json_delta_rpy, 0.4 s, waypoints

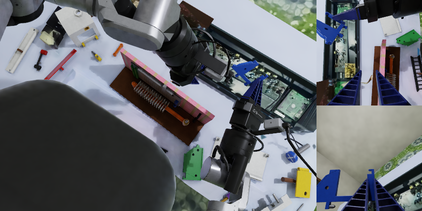R 473 -206 248, 99 14 6, 14 -68 -72, 13. L 378 -57 294, 10 -49 -86, -99 0 -11, 30. Camera 145 -71 989, 15 10 -98, 54 -84 0

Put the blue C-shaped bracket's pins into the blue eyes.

{"right": {"position": {"x": 0.8, "y": -1.2, "z": 0.4}, "rotation": {"roll": 0.2, "pitch": -0.2, "yaw": -0.1}, "grip": 0.00}, "left": {"position": {"x": 38.1, "y": -27.8, "z": 28.8}, "rotation": {"roll": -8.9, "pitch": 18.5, "yaw": 25.9}}}
